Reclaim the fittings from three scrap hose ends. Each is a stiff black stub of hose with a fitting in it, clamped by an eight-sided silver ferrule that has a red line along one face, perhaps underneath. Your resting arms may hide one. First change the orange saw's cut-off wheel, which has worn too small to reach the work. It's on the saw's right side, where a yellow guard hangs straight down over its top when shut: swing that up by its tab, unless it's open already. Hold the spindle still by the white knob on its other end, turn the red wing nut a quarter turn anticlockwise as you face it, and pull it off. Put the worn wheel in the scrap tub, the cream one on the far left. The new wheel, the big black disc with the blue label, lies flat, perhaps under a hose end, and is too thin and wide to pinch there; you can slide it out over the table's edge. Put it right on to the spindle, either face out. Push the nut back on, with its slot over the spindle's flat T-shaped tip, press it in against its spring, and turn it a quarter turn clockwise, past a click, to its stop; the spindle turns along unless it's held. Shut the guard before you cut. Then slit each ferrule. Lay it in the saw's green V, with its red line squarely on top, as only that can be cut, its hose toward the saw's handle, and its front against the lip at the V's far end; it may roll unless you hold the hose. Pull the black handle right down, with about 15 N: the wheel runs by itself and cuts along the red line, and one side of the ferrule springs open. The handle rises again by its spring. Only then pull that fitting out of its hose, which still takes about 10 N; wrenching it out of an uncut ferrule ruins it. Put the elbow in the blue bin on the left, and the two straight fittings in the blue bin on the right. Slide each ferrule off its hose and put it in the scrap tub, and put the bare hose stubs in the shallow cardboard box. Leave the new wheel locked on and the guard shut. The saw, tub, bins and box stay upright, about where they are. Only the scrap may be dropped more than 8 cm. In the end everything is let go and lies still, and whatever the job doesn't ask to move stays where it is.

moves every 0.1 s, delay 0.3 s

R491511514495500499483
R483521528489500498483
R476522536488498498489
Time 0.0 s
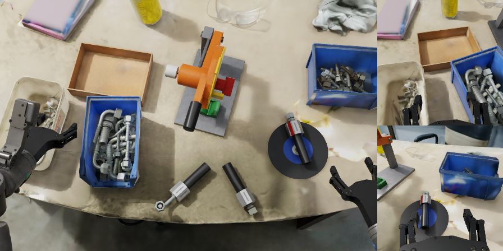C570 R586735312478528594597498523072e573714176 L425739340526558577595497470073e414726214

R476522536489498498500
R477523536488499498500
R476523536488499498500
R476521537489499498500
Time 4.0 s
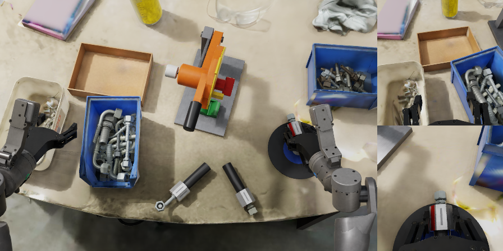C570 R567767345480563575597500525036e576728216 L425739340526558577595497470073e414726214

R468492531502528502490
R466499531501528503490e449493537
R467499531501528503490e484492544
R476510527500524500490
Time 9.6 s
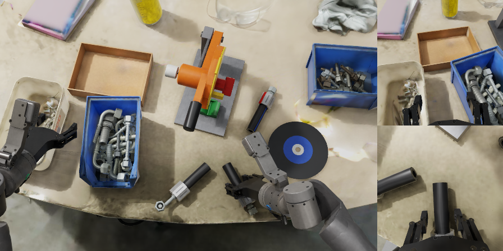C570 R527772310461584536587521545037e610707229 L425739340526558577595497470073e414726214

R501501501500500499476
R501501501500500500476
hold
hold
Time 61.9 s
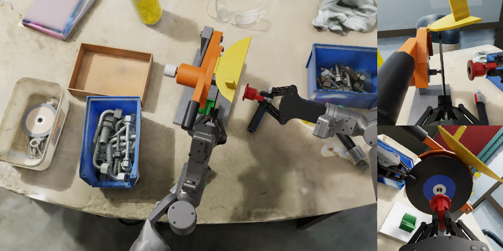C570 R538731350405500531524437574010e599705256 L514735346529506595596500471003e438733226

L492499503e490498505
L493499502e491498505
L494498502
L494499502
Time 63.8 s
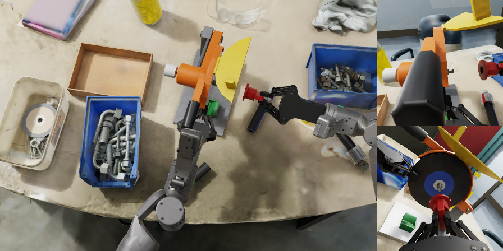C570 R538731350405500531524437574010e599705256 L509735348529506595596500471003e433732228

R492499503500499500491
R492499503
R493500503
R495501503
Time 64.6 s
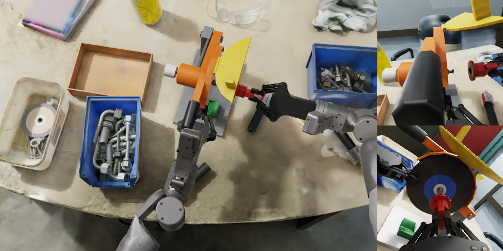C570 R532731352405500530523437574010e596706258 L509735348529506595596500471003e433732228

R493500503
R493500503500499500491
R493500503e491503505
R494499503
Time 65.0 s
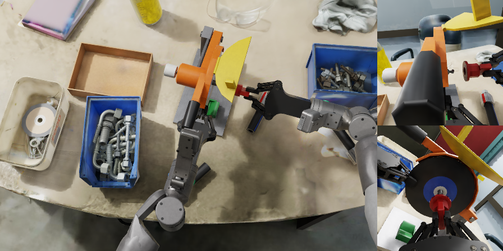C570 R529731353404500529523437574010e594706259 L509735348529506595596500471003e433732228

R495499503
R495500503
R493500503
R494500503
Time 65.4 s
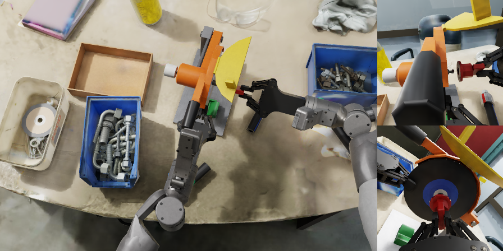C570 R526730354404500528522437574010e592707261 L509735348529506595596500471003e433732228

R494500502
R494500503
R493500502
R493500502
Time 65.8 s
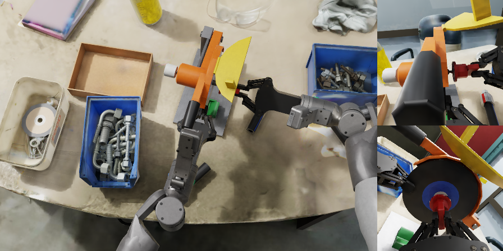C570 R524731355404499529522437574010e591707261 L509735348529506595596500471003e433732228

R493500502
R493500503
R493500502
R494500502
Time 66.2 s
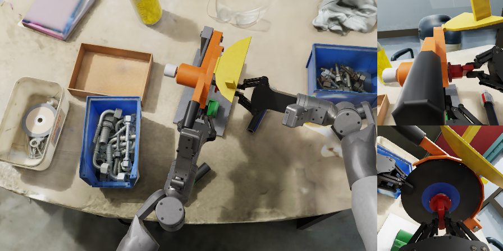C570 R522731355404499529523437574010e590707262 L508735348529506595596500471003e433732228

R496500501e494503501
R498500500e495503500
hold
hold
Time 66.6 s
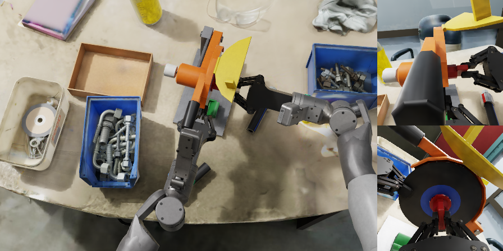C570 R519731356404500529522437574010e588708263 L508735348529506595596500471003e433732228

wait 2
L501500499500500500523
L501500499500500500523
L502501499500501500518
L503502498
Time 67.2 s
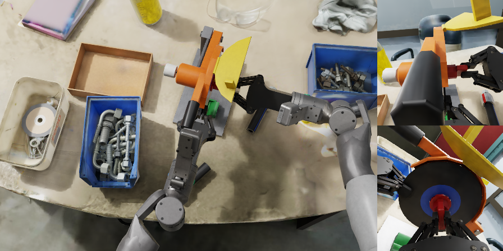C570 R519731356404500529523437574010e588708262 L508735348529505596596500471004e433732228

L503502498
L503502498
L504502498
L493501481498501497500
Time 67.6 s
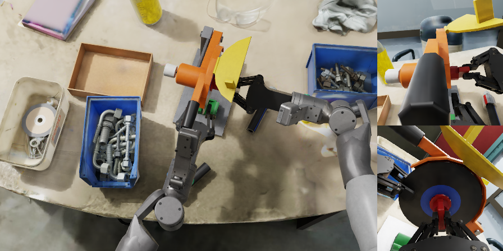C570 R519731356404500529523437574010e588708262 L507734349529505596596499471024e432732226

L482499464496500493500
L474501475491499484506
L471500495488499477506
L471496507489498475500
L474497509489497475500
L482498510489497475521
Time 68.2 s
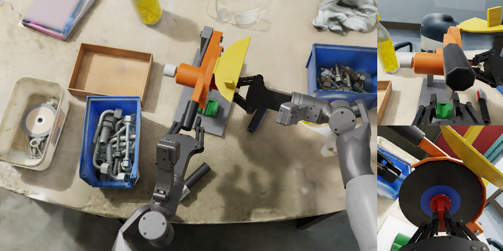C570 R519731356404500529522437574010e588708262 L500734341529508595594480473027e427731218

L488497511490497474521
L493498512491497474514e524504494
L495499513491497474500e525504497
L497501513490497473500
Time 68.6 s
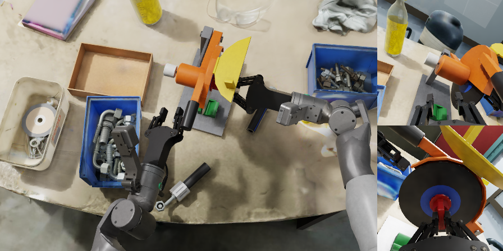C570 R519731356404500529522437574010e588708262 L490732345528511595581443483041e428731214

L497500513491497474500
L497498513491497474500
L497499514491497474500e509502509
L498498516491497473500e504501514
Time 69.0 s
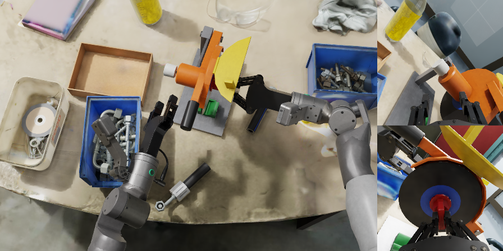C570 R519731356404500529522437574010e588708262 L487731350528513595553415496049e437732213

L498499518492497474500
L503501523495498483500
L508503527497499492500e499500529
L512502528499501497500e491498534
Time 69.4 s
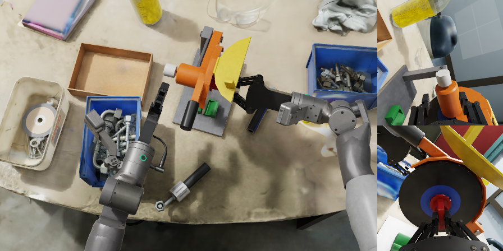C570 R519731356404500529522437574010e588708262 L484730356528513595516402509049e441733217

L514503527
L511502516501501500460
L507501505500501499460
L506501499500501500462e496500502
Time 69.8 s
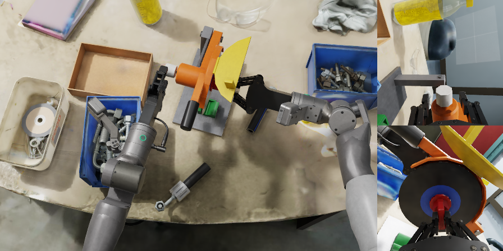C570 R519731356404500529522437574010e588708262 L485732367528514595504401513049e442733227

L505500498500501500473
L506500498500501500473
L506500498500502500473
L506500498
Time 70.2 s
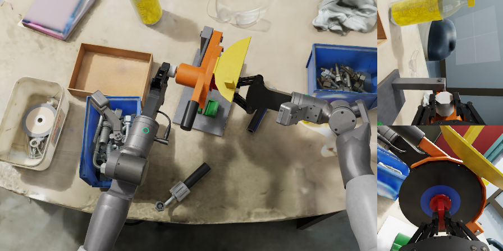C570 R519731356404500529522437574010e588708262 L486732370527514595504401513028e442732231

L506500498
L506500498
L506500498
L505500499
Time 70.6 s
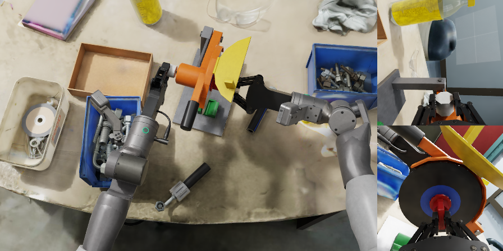C570 R519731356404500529522437574010e587708262 L486732370528514595504401513028e442732231

L505500499
L505500499
L505500499
R499500501 L504500499
R497500501 L504500499
R496500501 L505500499
R496500501 L505500499
R497500500492500503491 L505500498
R498500500485499506491 L505500498
R498500500482499506491 L505500498
R498500500482500506491 L505500498
R498500499481500506491 L505500498
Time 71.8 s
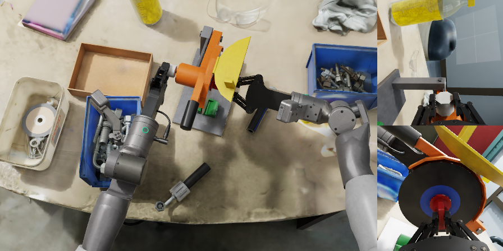C570 R519731357404499529524443579010e587708262 L486732370528514595504401513028e441732231

R499500499481500506491 L505500498
R499500499481499506491 L505500498
R499500499482499506491 L505500498
R498500499482500506491 L505500498
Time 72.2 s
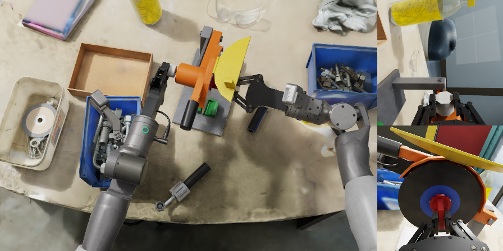C570 R519731357404499529528469591010e587709262 L486732370528514595504401513028e441732231

R497500499481500506491 L505500498
R497500499482499506491e505497500 L505500498
R497500499482499506491e505496501 L505500498
R498500499482499505491 L505500498
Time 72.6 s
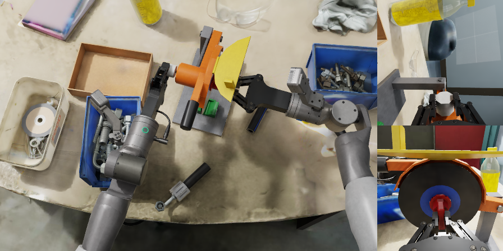C570 R519731357405499530530498595010e588709261 L486732370528514595504401513028e441732231

R498500498482499506491 L505500498
R497500498481499506491 L505500498
R497500499481500506491 L505500498
R497499499482500506491 L505500498
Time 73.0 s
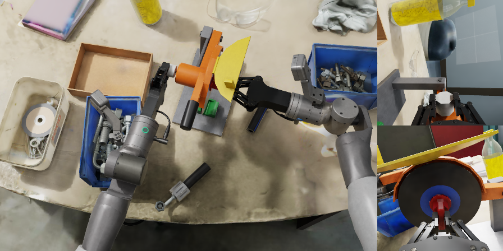C570 R519731357405499530529526592010e589708261 L486732370528514595504401513028e441732231

R497500498482499506491 L505500498
R497499498482499507491 L505500498
R497500499482499507491 L505500498
R496500499481499506491 L505500498
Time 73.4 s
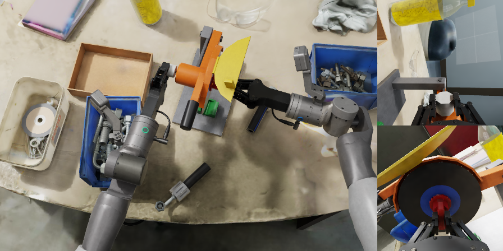C570 R519731357405500530526553581010e590708261 L486732370528514595504401513028e441732231

R496499499481499506491e501498501 L505500498
R495499499482499506491 L505500498
R496499498482499506491 L505500498
R496499498490499504491 L505500498
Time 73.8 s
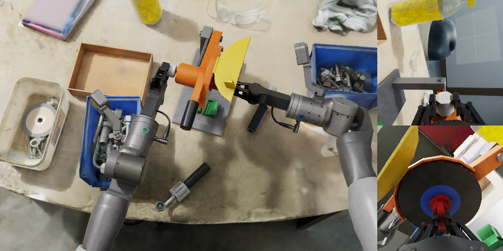C570 R519731357405500530520575563010e589708261 L486732370528514595504401513028e441732231

R500500500500500500491 L505500498
R500500500500500500491 L505500498
L505500498
L505500498
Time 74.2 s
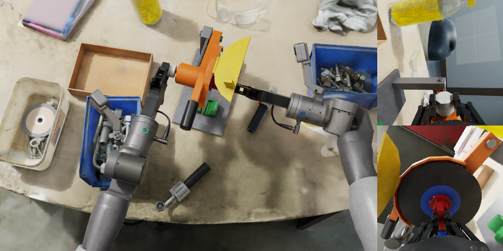C570 R519731357405500531516586548010e590708261 L486732370528514595504401513028e441732231

R502499498502499500491 L505500498
R504499496504499499491 L505500498
R505499495504499499491 L505500498
R503499496 L504500499
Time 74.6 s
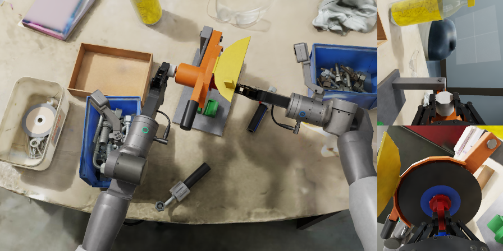C570 R519731357405500531516586549010e590708261 L486732370528514595504401513028e441732231

R502499498 L503500499
R501499499
R501499499
R501499498
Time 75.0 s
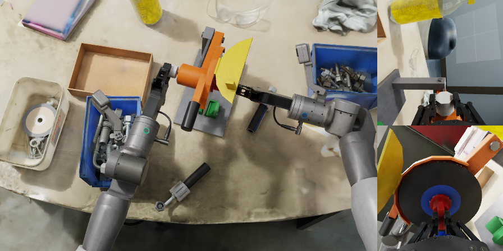C570 R520731357405500530516584552010e591708261 L487732370528514595504401513028e441732231

R501499498
R501499499
hold
R501499499501500501515 L501500500500500499521
R501499499500500501515 L501500500500500499521
R501499499500500500512 L501500500500500500519
L498501501500499500505
R503500500 L497501501
R503501501 L497501501
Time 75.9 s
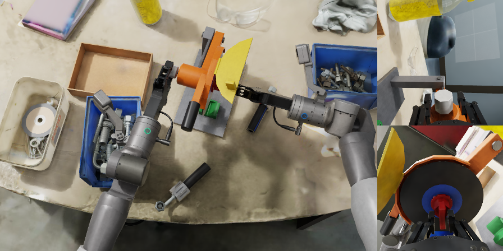C570 R520730356404499529516584552022e591708261 L488732369529513595504401513045e442732231

R503500501 L496502501
R517498497502500499500 L493500490
R531496492504500497500 L490498480
R534497492504500496500 L489498478
R521490495508499493500 L487497474e478499478
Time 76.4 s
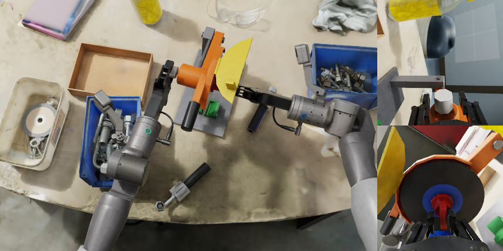C570 R520730355404499529515583553023e591708260 L488731369529513595503401513048e441732230

R510483499513498489500 L485496469e475498473
R505486501509498493500 L492498479
R504486502509498493500 L497501492
R503484502513497489500 L498501500
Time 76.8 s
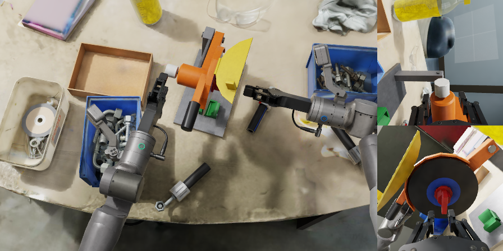C570 R530727353404504528521577561023e598705258 L485730359529513595503401513048e437733222

R503476503516497488500 L498500500
R503477503516497488500 L498500501
R504478502515497488500 L498500501e493499503
R504477502515497488500 L498500501e492499503
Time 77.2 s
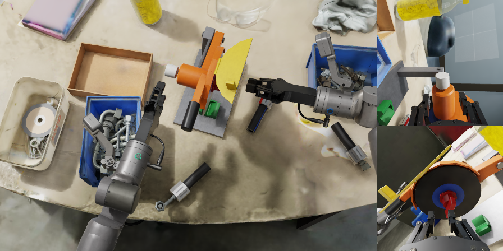C570 R530721353404512525527563573023e601701258 L484730355529513595503401513048e434732218

R503477502516497488500 L498500501
R503478503516497488500e512480502 L498499501
R503478503515497488500e512479503 L497500501
R504478502515497487500 L497500501
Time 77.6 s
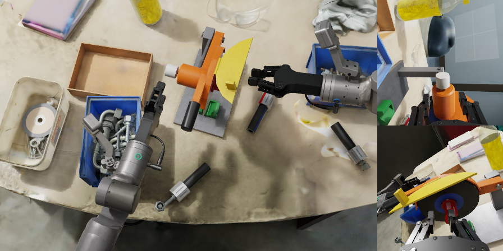C570 R531713354406522524532541586023e605695259 L484730355529514595503401513048e432732219

R499478504516497488500 L498500501
R494478506516496488500 L498500501
R482491508510497493500 L498500501
R472501511505499498500 L497500501
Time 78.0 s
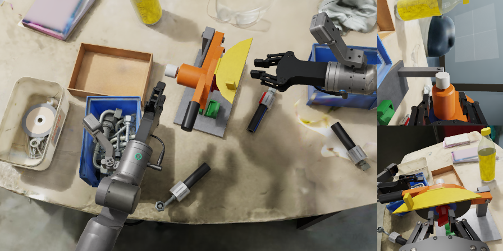C570 R531704355409532526532515593023e609689260 L484730355529513595503401513048e432732219

R477507507 L497500501
R495512503502500503500 L498500501
R508519501503501506500
R507527501502501510500 L498500501
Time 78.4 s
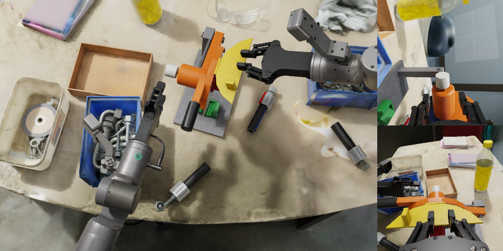C570 R523702358411536527530501595023e607688264 L484730355529513595503401513048e432732219

R502528502503501512500 L498500501
R496526503503501512500 L498500501
R493522503502501510500
R494515503502501508500
